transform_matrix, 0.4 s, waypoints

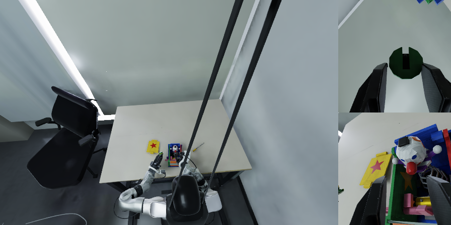R 315 1 160, 87 28 -41, 2 -85 -53, 35. L 316 120 165, 85 -51 10, 40 52 -75, 31. Camera -77 75 1094, 65 -4 -76, -9 -100 -2
right matrix: 0.497 0.018 0.868 0.315 -0.452 -0.848 0.277 0.001 0.741 -0.530 -0.413 0.160; gripper: 0.035
left matrix: -0.335 0.400 0.853 0.316 -0.683 0.520 -0.512 0.120 -0.649 -0.754 0.099 0.165; gripper: 0.031

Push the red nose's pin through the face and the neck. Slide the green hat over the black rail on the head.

right matrix: 0.537 0.489 0.687 0.304 -0.162 -0.740 0.653 0.019 0.828 -0.462 -0.318 0.182
left matrix: -0.212 0.814 0.541 0.312 -0.378 0.443 -0.813 0.103 -0.901 -0.376 0.214 0.170; gripper: 0.016
